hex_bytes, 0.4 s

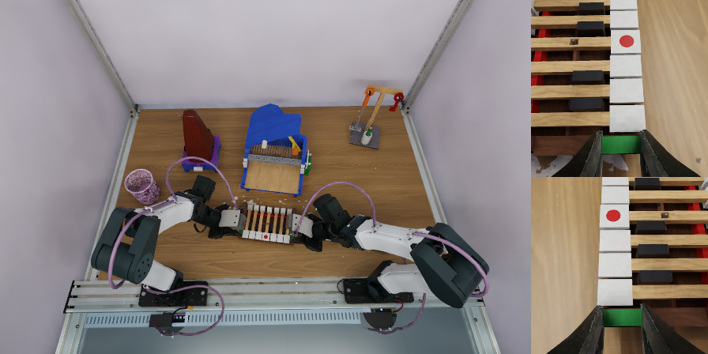R 85 926 309, -69 72 8, 13 1 99, 24. L -92 928 332, 71 70 -10, -13 -1 -99, 24. Camera 968, -1 87 50, 100 1 0

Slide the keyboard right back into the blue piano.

A188995DE802785810CC59F375460A7E78767DDCAE
